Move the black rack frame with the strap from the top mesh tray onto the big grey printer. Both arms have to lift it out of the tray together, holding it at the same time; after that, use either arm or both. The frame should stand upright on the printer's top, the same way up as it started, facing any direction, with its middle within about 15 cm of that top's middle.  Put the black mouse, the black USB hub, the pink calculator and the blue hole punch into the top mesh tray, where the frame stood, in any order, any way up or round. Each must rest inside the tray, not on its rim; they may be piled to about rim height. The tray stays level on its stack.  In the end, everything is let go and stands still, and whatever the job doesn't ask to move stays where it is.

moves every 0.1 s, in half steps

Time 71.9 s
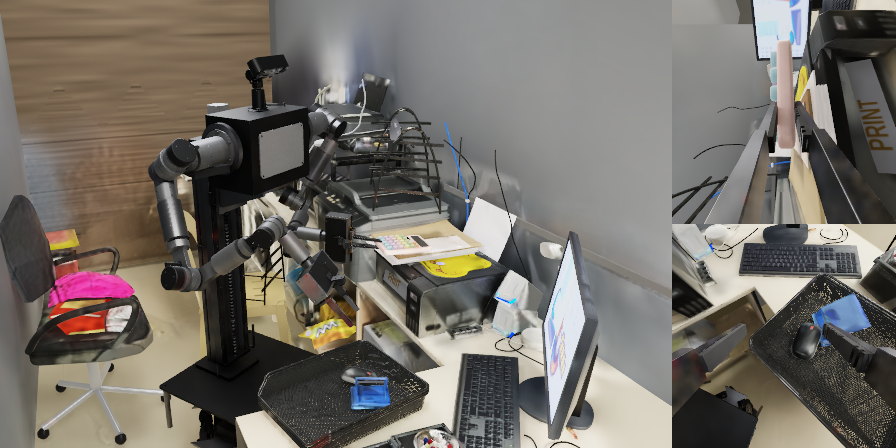C520 R512698609564576487480500402079e404677625 L535684705594502465498600501015e467684802

L478450442500514500490
L477444434500516500490
L486466461500510500490
L496490491e482492495
Le483494500
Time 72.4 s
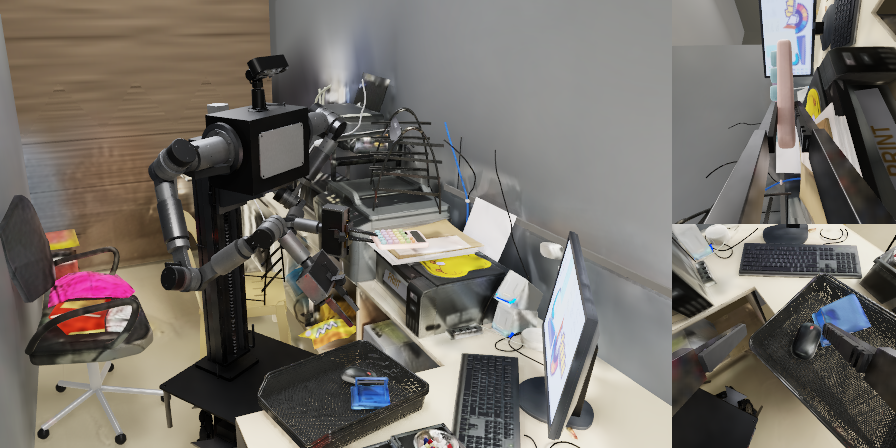C520 R512698609564576487480500402079e404677625 L532676696590502457498600501015e463682798

hold
hold
L503502491499500503490e503500493
L509508463494506509490e513500477
L515512429488512518490e528500459
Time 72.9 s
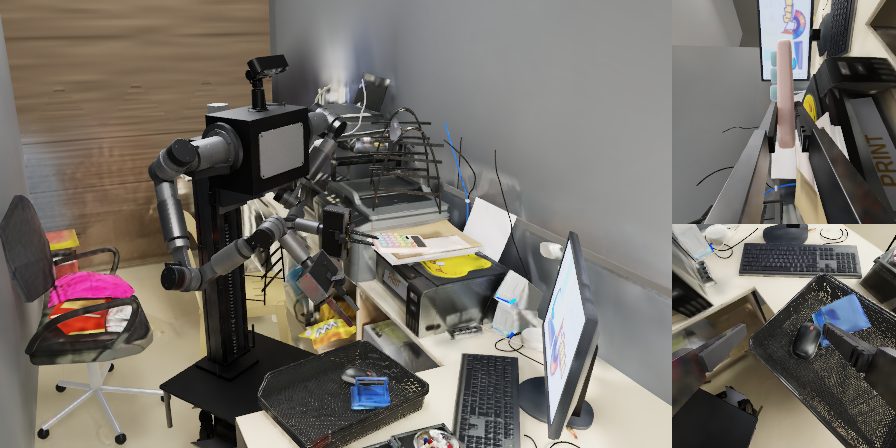C520 R512698609564576487480500402079e404677625 L533678690589506454492600499015e464681795

L518510398482518524490e540496442
L516502373477522530490e547490427
L509492359475524534490e552482419
L499478356471526536490e553474418
L488464361473526535490e551470422
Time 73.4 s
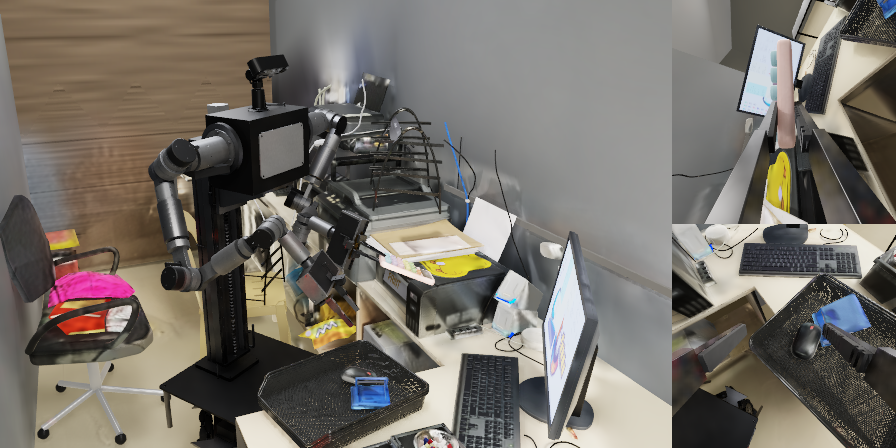C520 R512698609564576487480500402079e404677625 L535677656573519434461590482015e476677777

L480456374475524534490e546466428
L477452395478522529490e537466441
L479456422483516521490e527472458
L486472454489510512490e514482474
L493488483496504505490e505494489
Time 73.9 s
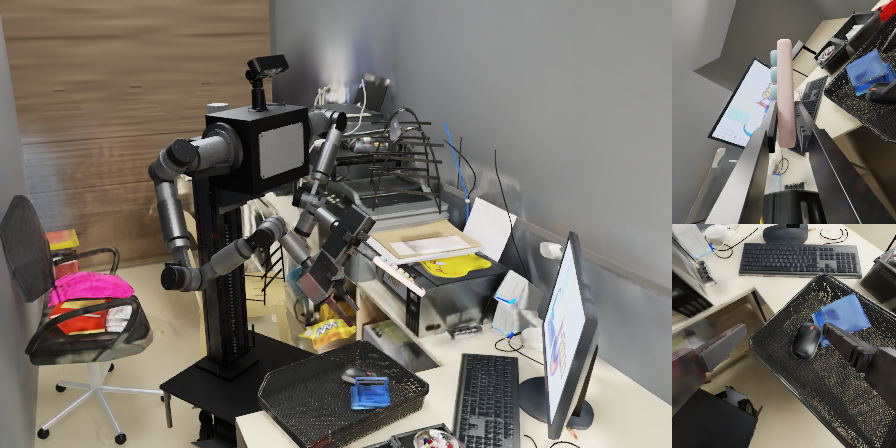C520 R512698609564576487480500402079e404677625 L530669635558521421441578477015e484671765

L498496497
hold
hold
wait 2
L513506501e504500499
L545526506507494503490e517498496
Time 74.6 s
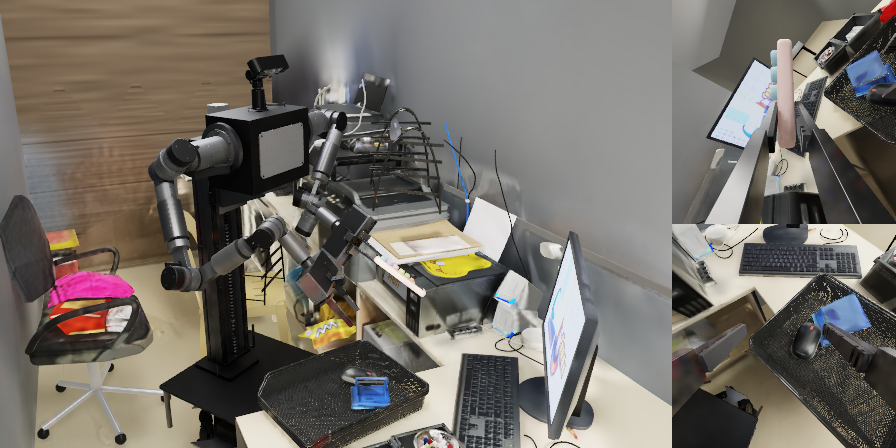C520 R512698609564576487480500402079e404677625 L532670635558522422441577477015e485670764

L587548514513486508490e531492489
L622562524516482513490e544488483
L650570537518478517490e554482480
L666570550519474521490e562476478
L668566560517472525490e566470477
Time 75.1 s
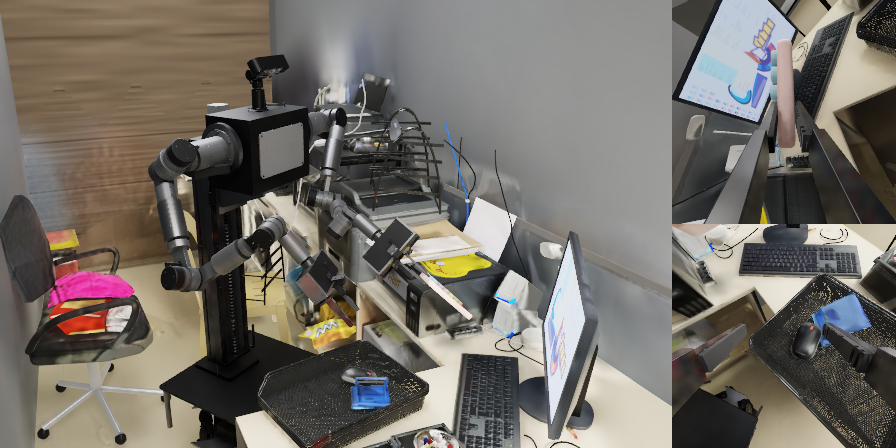C520 R512698609564576487480500402079e404677625 L568688645567544440433571477015e498666759

L661556568513472530490e566464477
L644542567508474533490e565460478
L619532562502476535490e560456479
L595520552496478534490e553456481
L572510539494482531490e547456483
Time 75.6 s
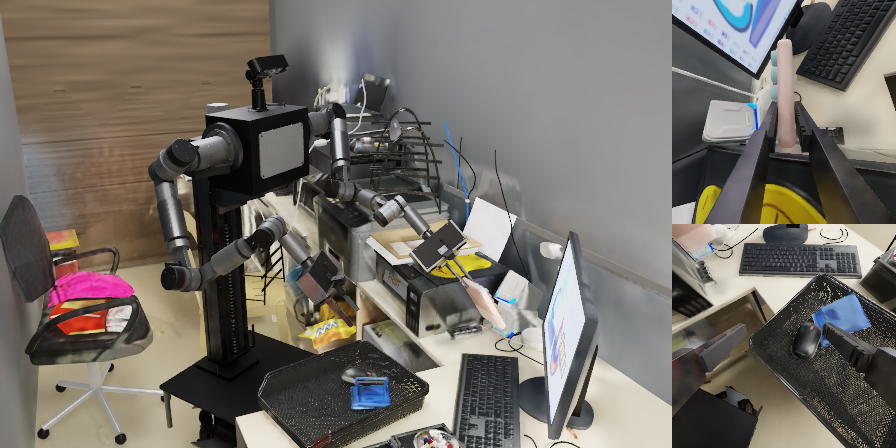C520 R512698609564576487480500402079e404677625 L600699662561567457421549464015e513656754

L548502525493486526490e539460486
L529496514495492521490e528470491
L516494506496496512490e516482494
L507496503e506494498
hold
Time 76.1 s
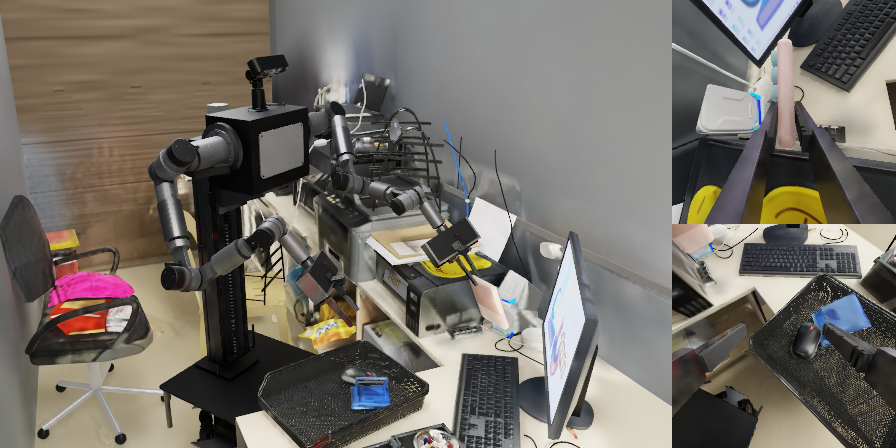C520 R512698609564576487480500402079e404677625 L605699665554573458417537458015e519650752

hold
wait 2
L502512499
L502524499
L502520499
L500520500
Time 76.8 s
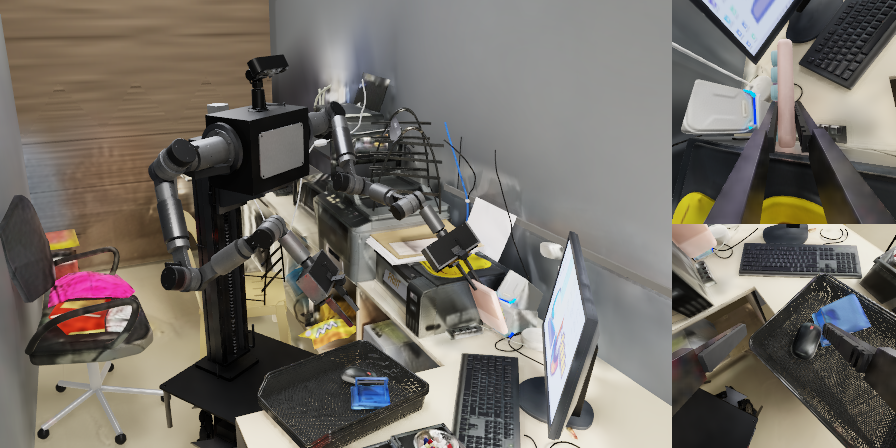C520 R512698609564576487480500402079e404677625 L605703665554573458417537458015e519650753

L500524500e511512512
L500516500e511510512
L501514502
L500516500
L491510497
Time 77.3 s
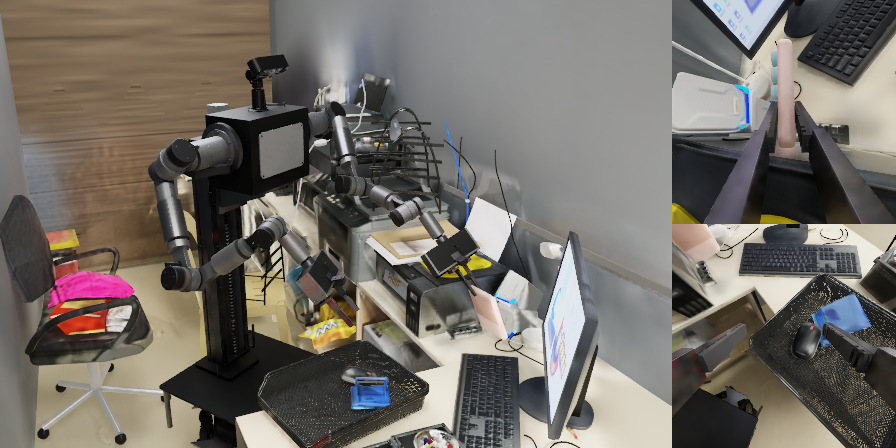C520 R512698609564576487480500402079e404677625 L605708665554573458417537458015e521652754

L483502492
L481500489498498501490
L478500488
L479500490499500503490e504502502
L479500490e507500503
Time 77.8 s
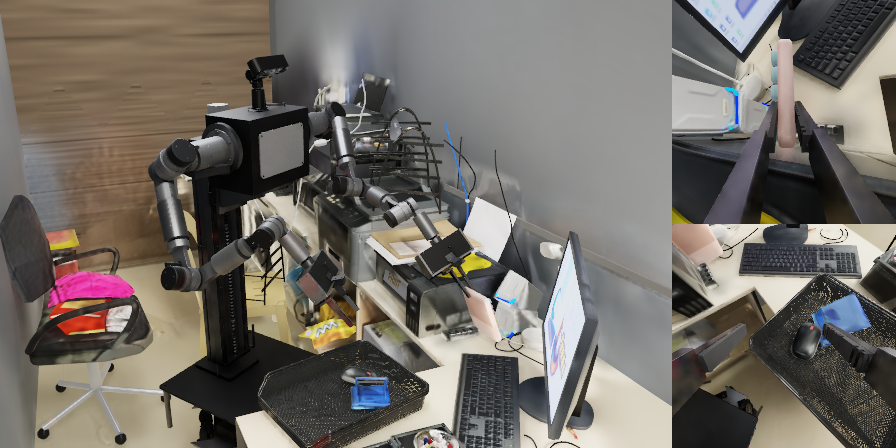C520 R512698609564576487480500402079e404677625 L600707662554573457417536457015e519652754

L482500491
L479500490501500502490
L479500490
L479500490499500503490
L479500490
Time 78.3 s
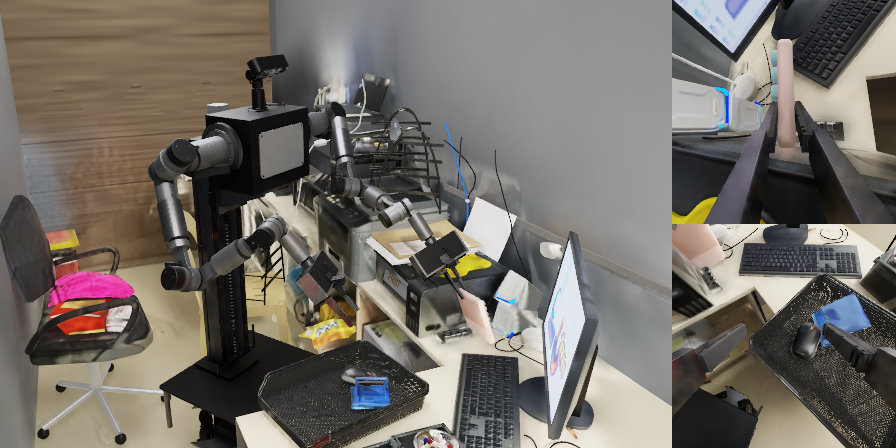C520 R512698609564576487480500402079e404677625 L595708660552574458417535457015e518652753

L479500490501498502490e506498498
L479498490e510496501
L481498489501500502490
L481500489
L479500490
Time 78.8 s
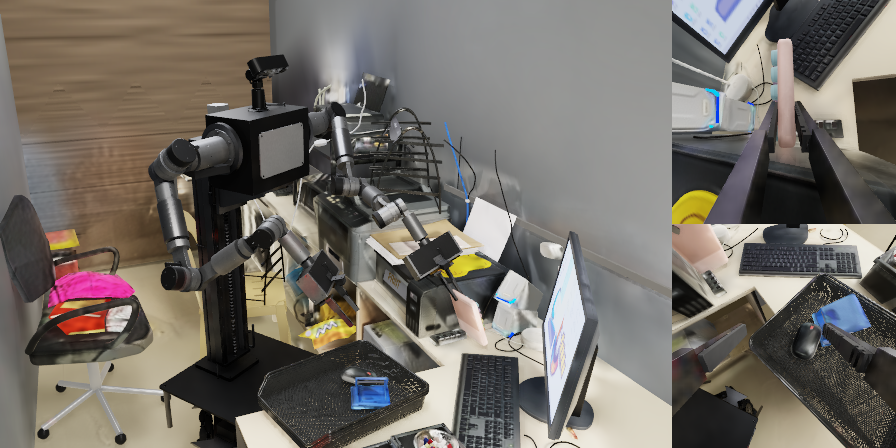C520 R512698609564576487480500402079e404677625 L590708657552575459416534457015e518651752

L479500490499500503490
L479498490
L479498490
L479500490501498502490e509494499
L479500490e512492499
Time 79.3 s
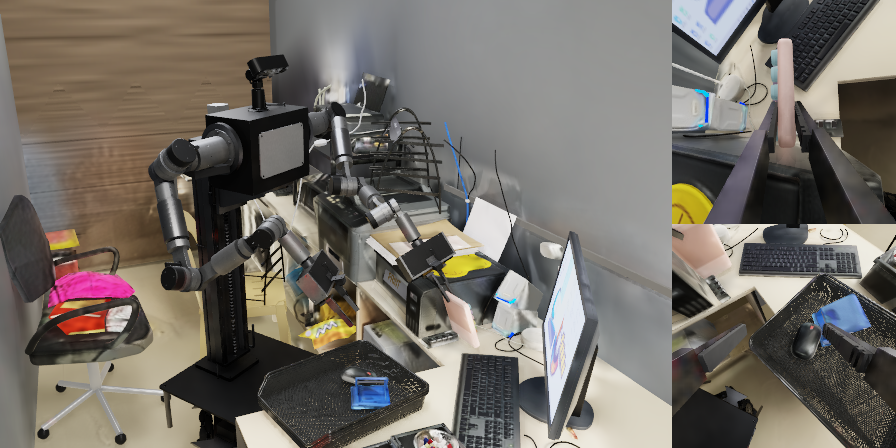C520 R512698609564576487480500402079e404677625 L583707654551576459416533456015e516650751

L482498491501500502490
L479500490
L478500488
L481498489499500503490
L479500490
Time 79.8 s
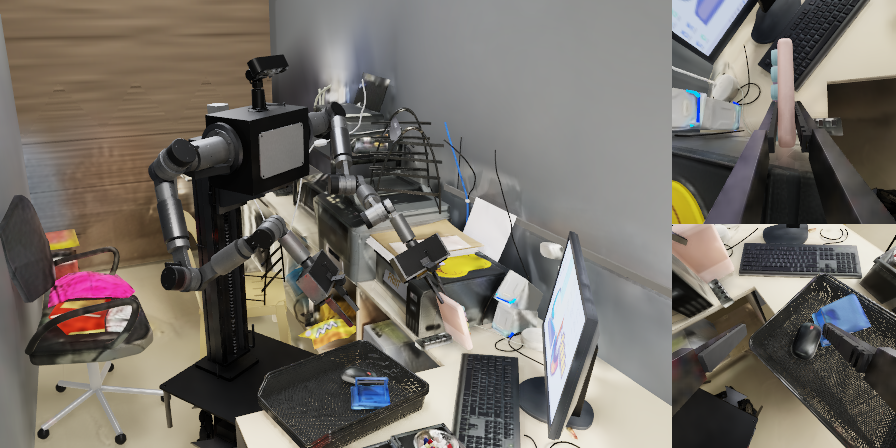C520 R512698609564576487480500402079e404677625 L579707652550577459416531456015e516648750

L488480493e510496501
L496464498e517496503
L513462501503500493490
L521470503503502486490
L529464504505502479490
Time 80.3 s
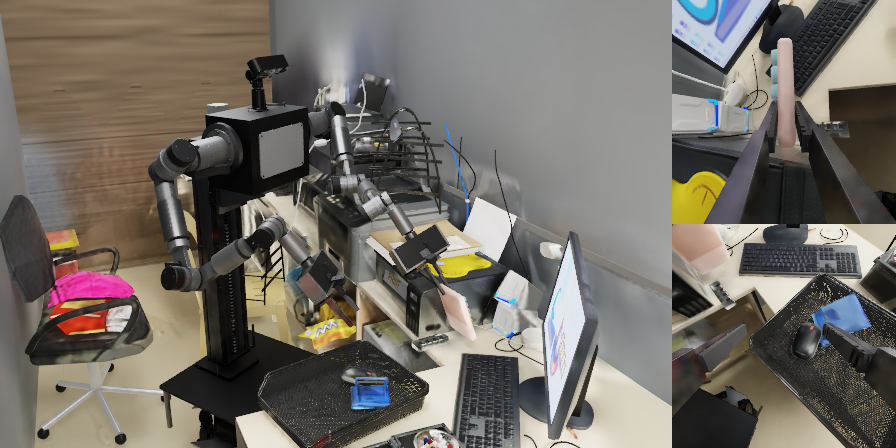C520 R512698609564576487480500402079e404677625 L580699651554574460418537458015e518647750

L536458507508502476490
L538456506508502476490
L535458505508502476490e522492504
L519478504504502485490e519494504
L506494501
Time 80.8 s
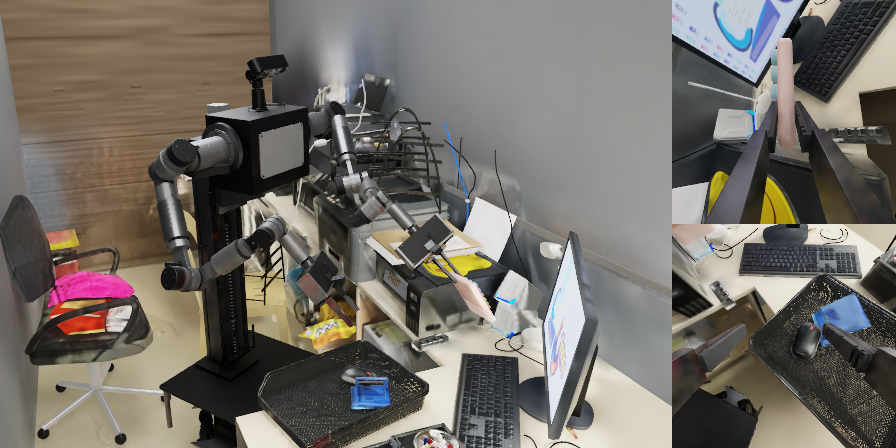C520 R512698609564576487480500402079e404677625 L588691652566565463425554462015e521646750

hold
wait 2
R506504501500498500500e501500502
R517510508500492500500e508500504
R534516518502486499500e516500509
R549524527505482497500e523500513
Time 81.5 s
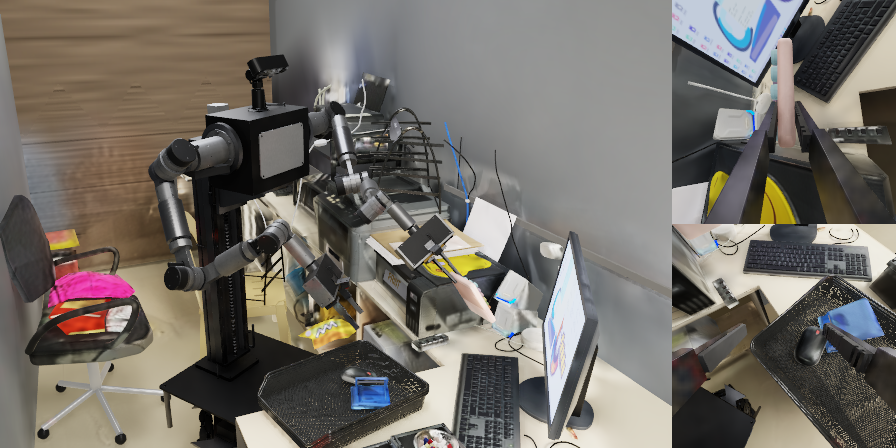C520 R517701611564576492487500401079e407677627 L588691652566565463425554462015e521646750

R562530535506478494500e530500516
R570534542506474494500e537498519
R575538551506474494500e542496523
R580540555506474491500e544494526
R580544557505474489500e545494528
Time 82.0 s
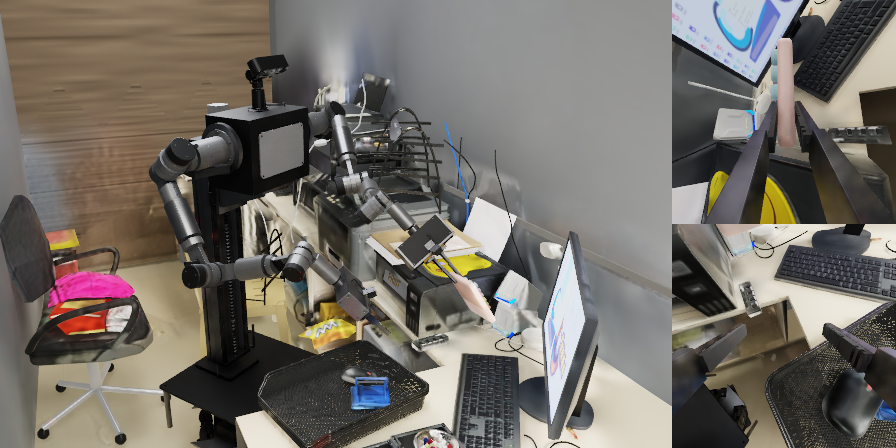C520 R536711623569572511511505401079e417676632 L588691652566565463425554462015e521646750

R575546558504476488500e543492529
R568546558502480489500e542492530
R560548556501484490500e541490528
R551548555499486491500e538488528
R542546549498488494500e534488525
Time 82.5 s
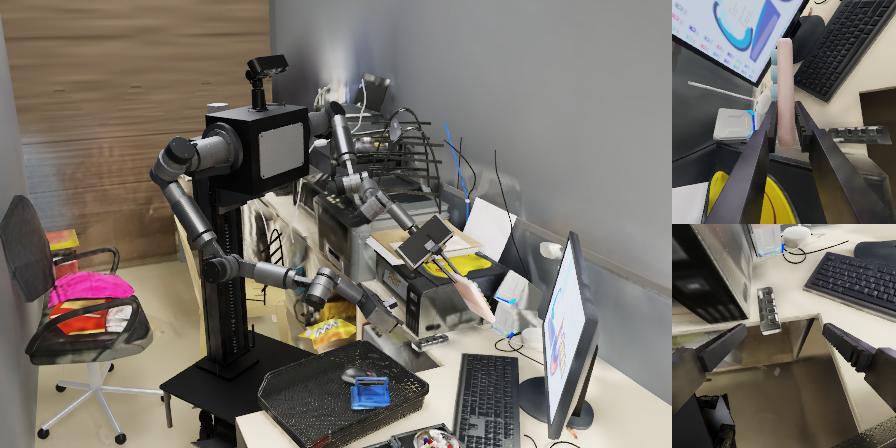C520 R552725638572565523528503404079e427674639 L588691652566565463425554462015e521646750

R533542543497490495500e532488522
R523536535498492497500e524490518
R515528526499494498500e517492515
R510514515e510496508
R504504507e502500503
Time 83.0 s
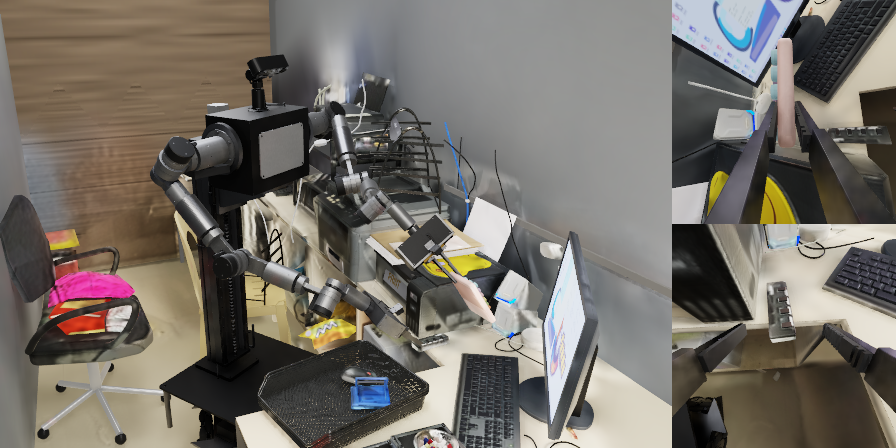C520 R556732644572564526534500406079e433672643 L588691652566565463425554462015e521646750

hold
hold
hold
hold
R505508504497500502474
R510514508496500505474
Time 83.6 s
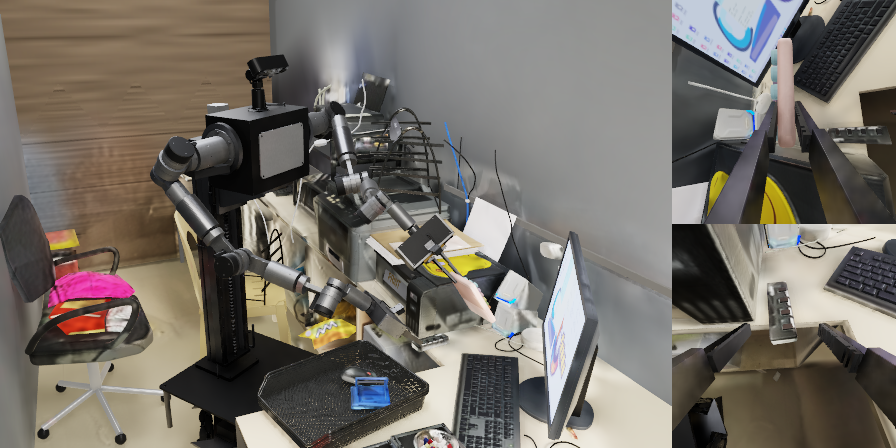C520 R557733645571565526534500406064e434671643 L588691652566565463425554462015e521646750

R511514509497500507484
R511512509499500506495
R510510508498500504500
R509508506
R506508506498500504500
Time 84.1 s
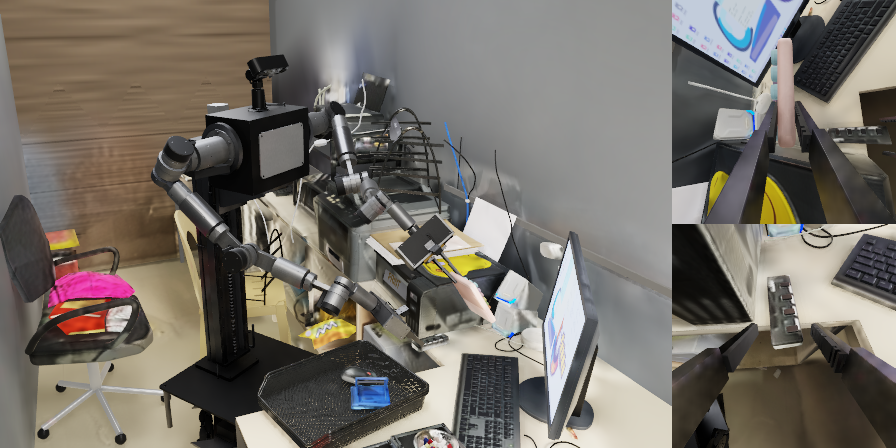C520 R560736647569569524533500406055e438668644 L588691652566565463425554462015e521646750

R505508504
R507506503
R507508503
R507508503
R506506501
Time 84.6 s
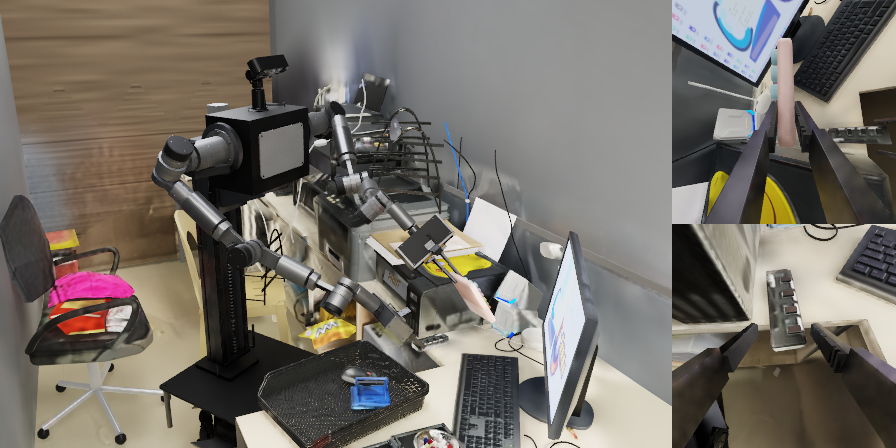C520 R561738648568570524534499406054e441665645 L588691652566565463425554462015e521646750

R506504501
R504504502
R504504502
R503504501
R503504501
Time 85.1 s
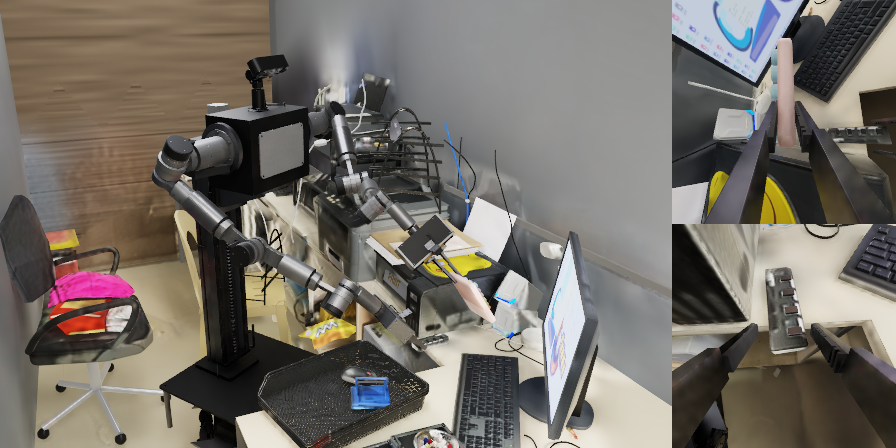C520 R562740648568570524534499406054e443664645 L588691652566565463425554462015e521646750

R503504501
R504504502
R504502502
R503502501
R503504501
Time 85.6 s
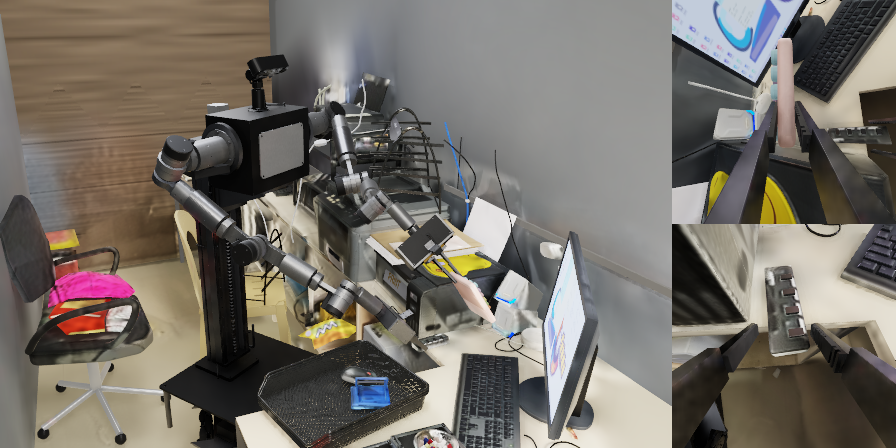C520 R563741649568570524534499406054e445662645 L588691652566565463425554462015e521646750

R503504501
R503502501
R503502501
R503502501
hold
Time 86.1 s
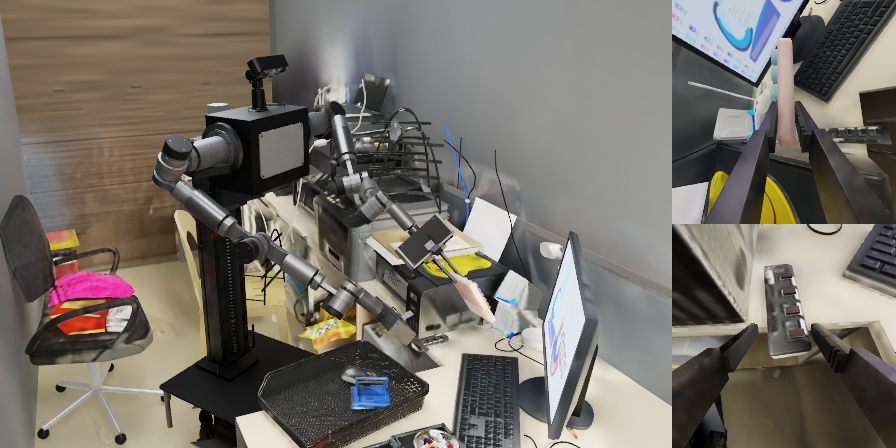C520 R563741649568570524534499406054e446661646 L588691652566565463425554462015e521646750

hold
hold
hold
R500502500500500500460
R500500500500500500460
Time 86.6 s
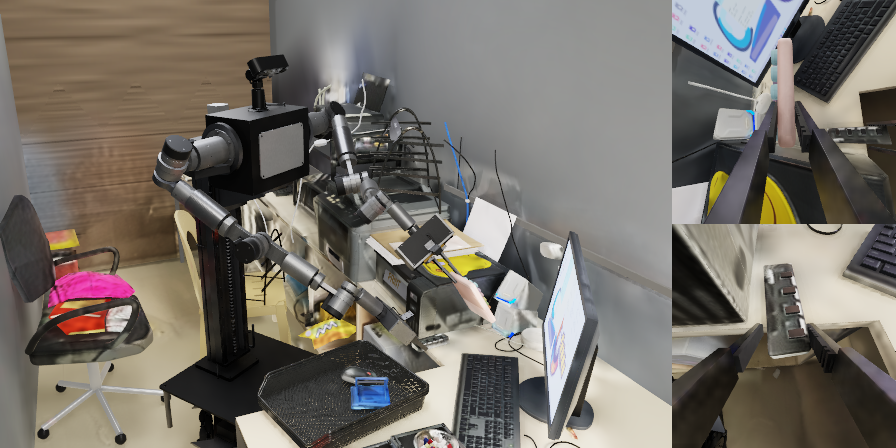C520 R563742649568570524534499406041e446661646 L588691652566565463425554462015e521646750

R500500500500500500460
R500500500500500500464
R500500500500500500464
R500500500500500500464
R496482498
R491464497
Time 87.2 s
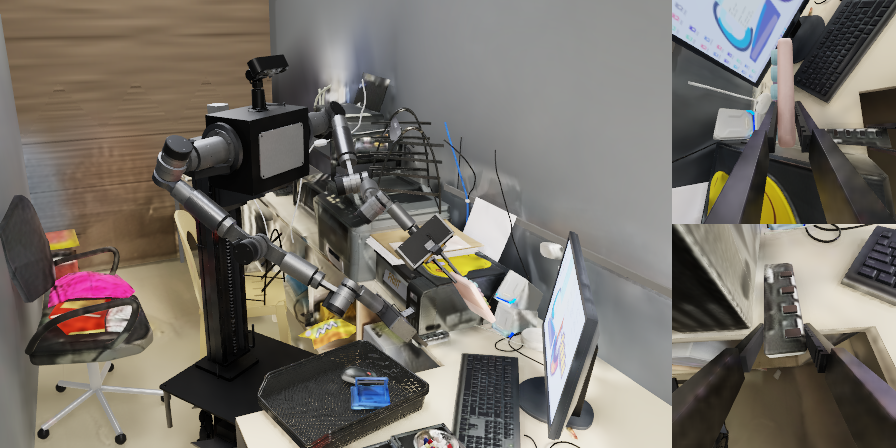C520 R564738649568569524533500406037e444663645 L588691652566565463425554462015e521646750

R478452493
R469446490
R464440486
R461436485
R447442468498496501490
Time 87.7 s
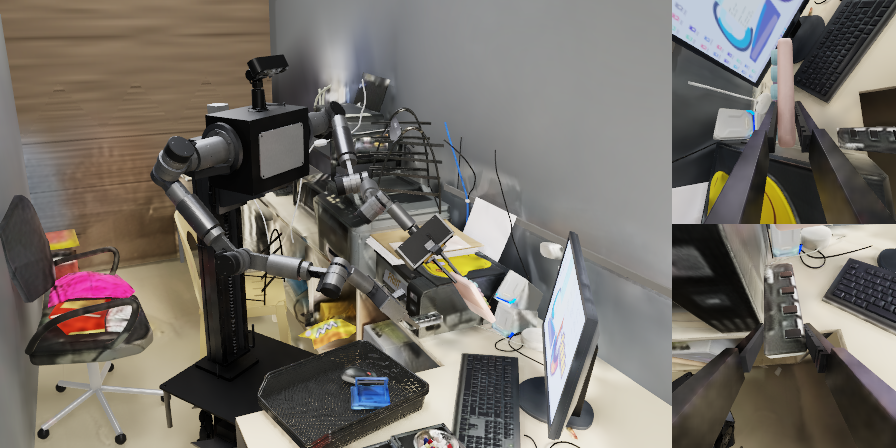C520 R555721646568569525534500406037e433671641 L588691652566565463425554462015e521646750

R436448451498492501490
R432450445498492501490
R433450446499494503490
R433450446499494503490
R433448446498492501490
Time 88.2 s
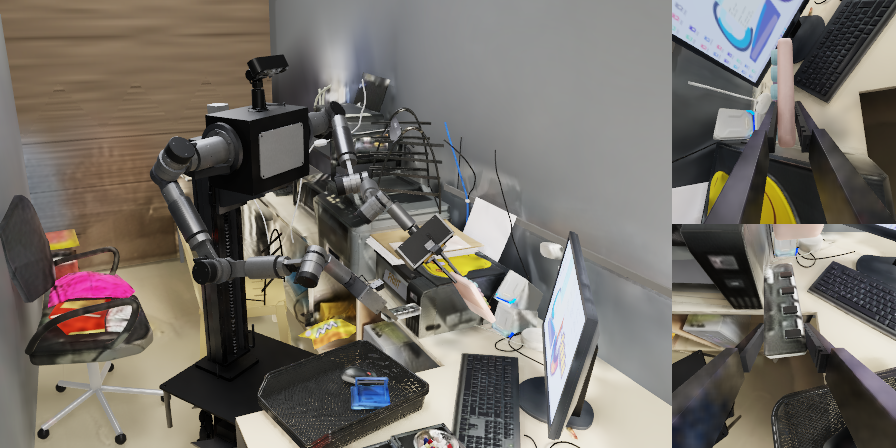C520 R537708632565571528541499409037e422673630 L588691652566565463425554462015e521646750

R431448448497492502490
R432448445498492504490
R460470466
R491492489
hold
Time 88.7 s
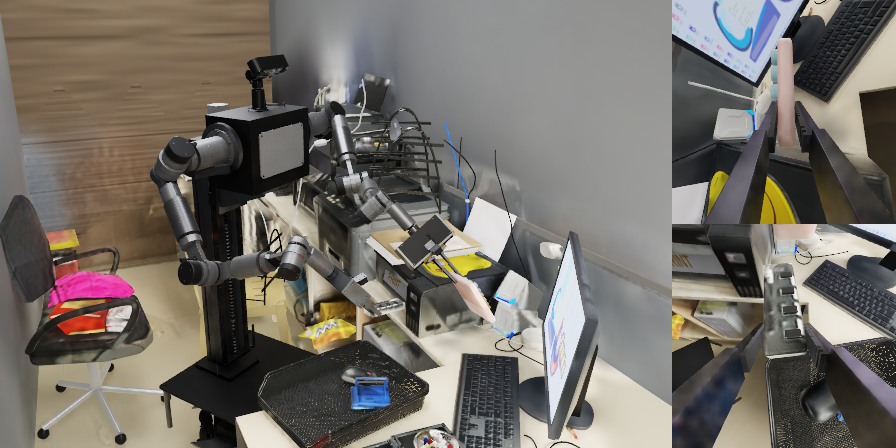C520 R526700623562572530544499410037e417671621 L588691652566565463425554462015e521646750

hold
R492506491e493502497
R472522468498498504490e485500488
R444540439496494508490e473496475
R416552412496490512490e461490464
R392556397496488512490e451486456
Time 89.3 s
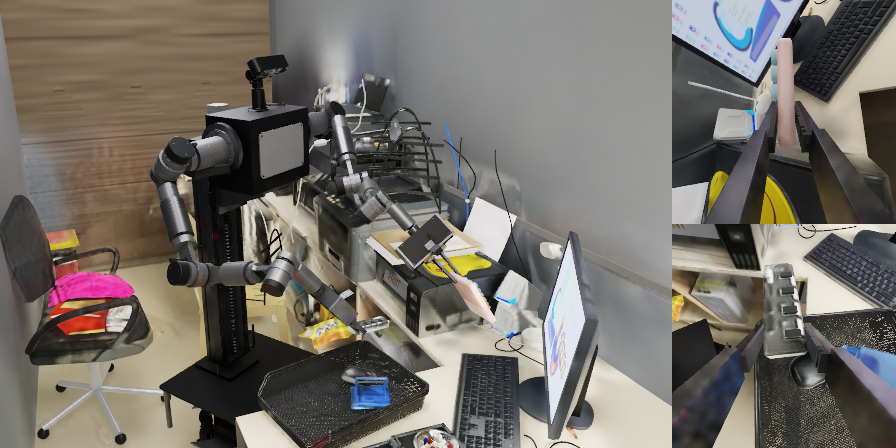C520 R513709610556577532551498414037e410670616 L588691652566565463425554462015e521646750

R375552389496486512490e442484453
R363542390498486508490e437480453
R359528397501486504490e435478457
R362516410501488502490e437474460
R377504424502490499490e441474465
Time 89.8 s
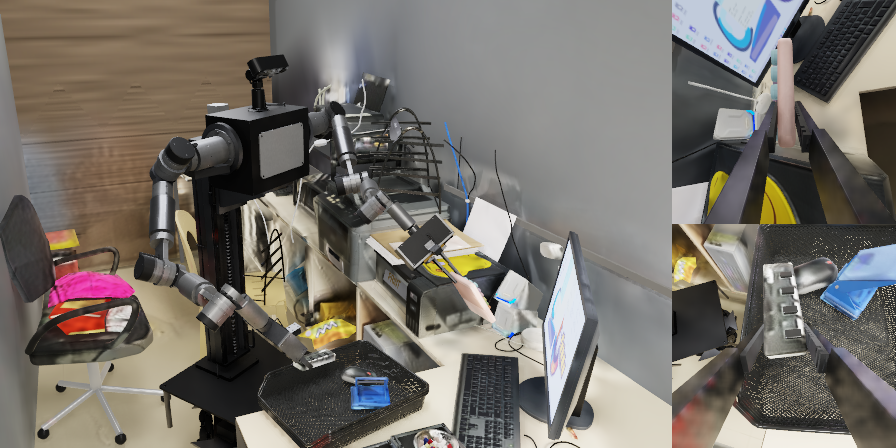C520 R478717584547580538562500422037e395665605 L588691652566565463425554462015e521646750

R397496439502490496490e451476470
R422492456502494496490e462480480
R454494475501498497490e476488490
R482496491e491496497
R496500498
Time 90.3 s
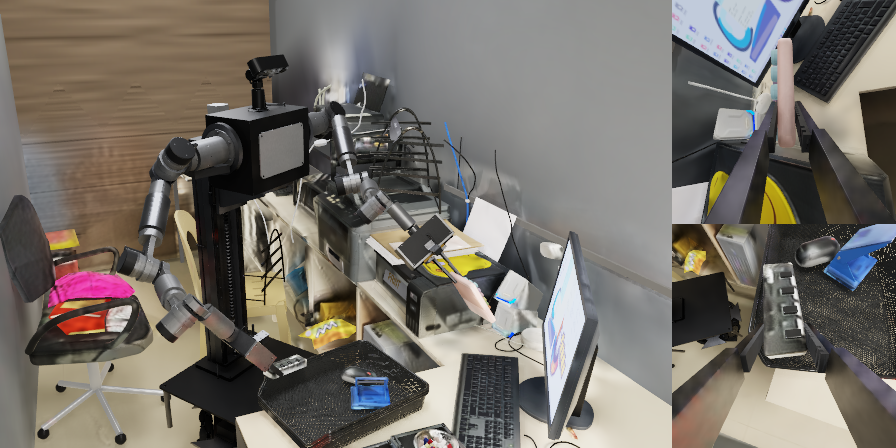C520 R463716576548578540565499424037e387661601 L588691652566565463425554462015e521646750

R500500500
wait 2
R502512499
R502524499
R502526499
R502522499
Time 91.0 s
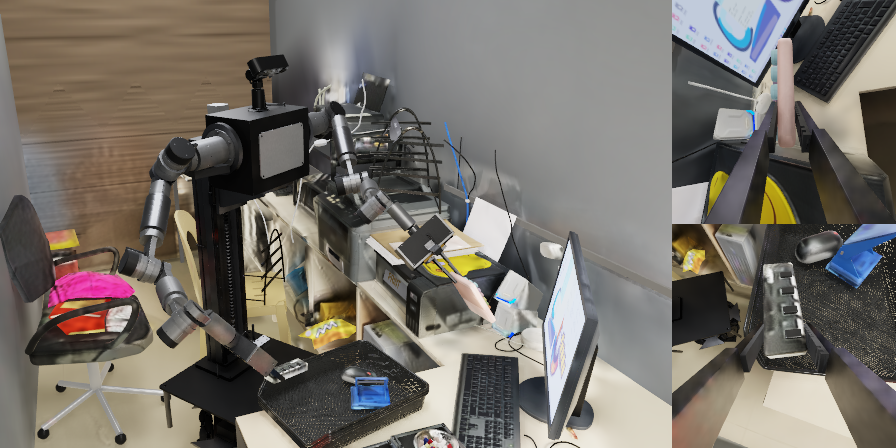C520 R464720576548578540565499424037e388662602 L588691652566565463425554462015e521646750

R503520498
R503520498
R502514499
R500512500
R502514499
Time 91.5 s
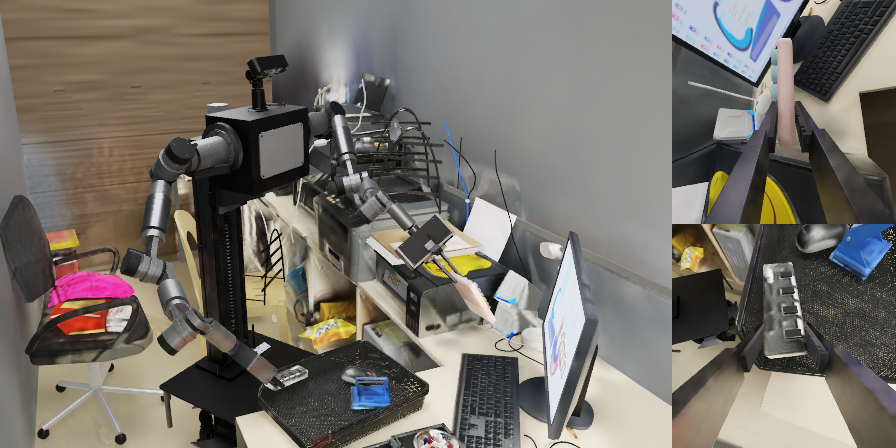C520 R464724575548578540565499424037e389662602 L588691652566565463425554462015e521646750

R502514499
R502510499
R502510499
R502510499
R500508500
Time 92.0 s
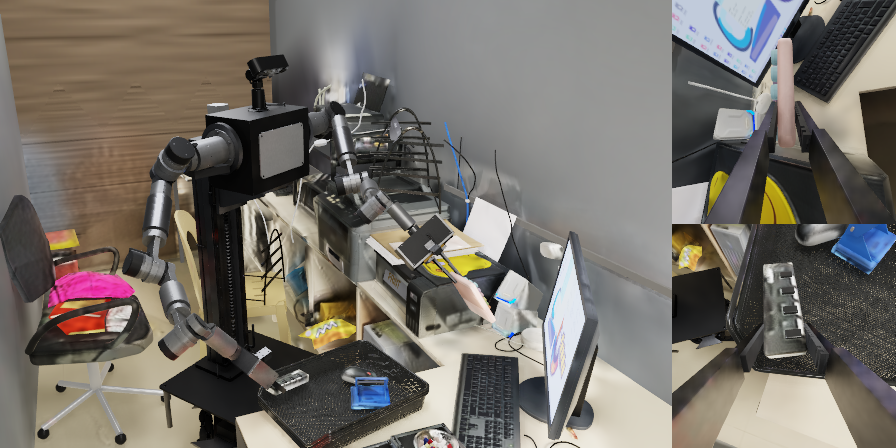C520 R464727575548578540565499424037e390662602 L588691652566565463425554462015e521646750

R500506500
R502506499
R502506499502498499490
R500506500
R500504500
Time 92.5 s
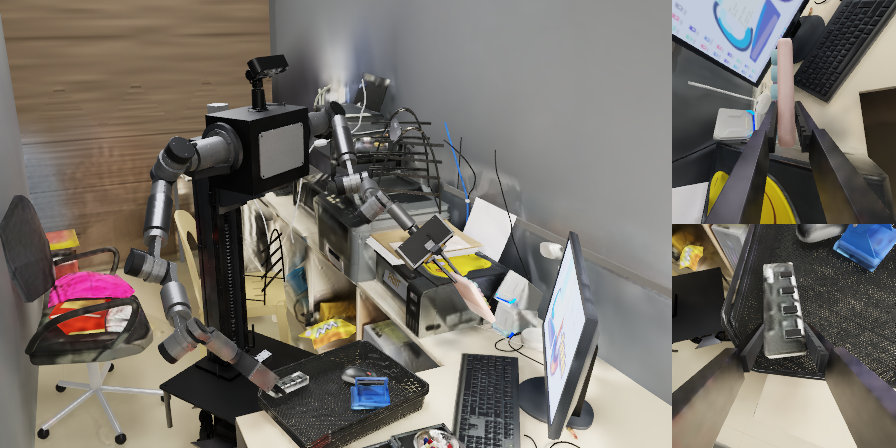C520 R464729575548577541566499425037e391661602 L588691652566565463425554462015e521646750

R501504497
R502506499
R502504499
R500504500
R500504500
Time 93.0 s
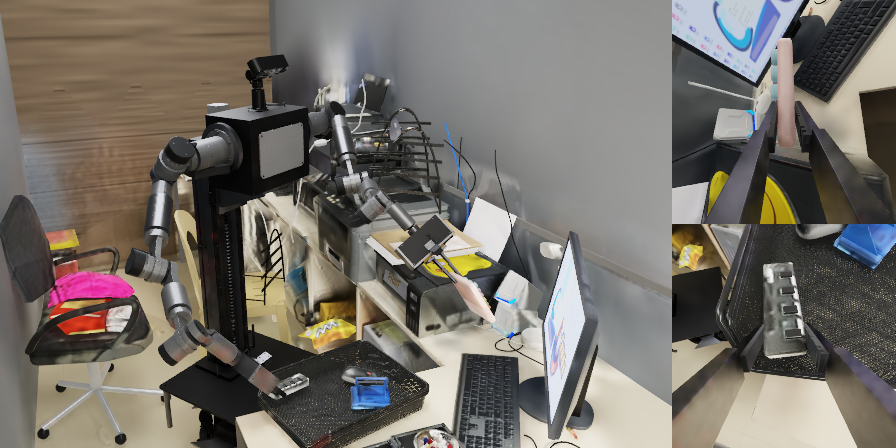C520 R465730575548577541566499425037e392661602 L588691652566565463425554462015e521646750

R500506500
R502506499
R500504500
R500504500
hold
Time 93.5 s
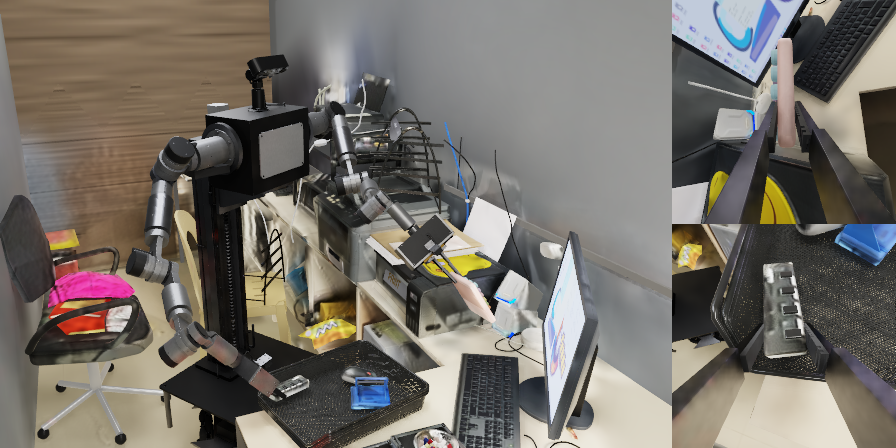C520 R465731575548577541566499425037e392661602 L588691652566565463425554462015e521646750

hold
hold
hold
R500500500500500500519
R500500500500500500519
